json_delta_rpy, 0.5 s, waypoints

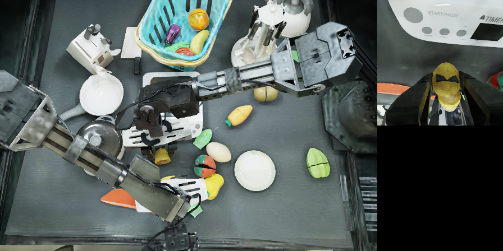R -113 43 34, -27 -6 -96, 18 -98 1, 30. L -186 22 34, 27 7 -96, 19 -98 -1, 30. Camera -296 -23 818, 32 0 -95, 1 -100 0

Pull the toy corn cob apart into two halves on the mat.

{"right": {"position": {"x": 7.5, "y": 5.4, "z": -11.2}, "rotation": {"roll": 0.6, "pitch": 0.1, "yaw": -0.1}, "grip": 0.12}, "left": {"position": {"x": -9.3, "y": -2.5, "z": -10.7}, "rotation": {"roll": -0.2, "pitch": 0.3, "yaw": -0.5}, "grip": 0.13}}
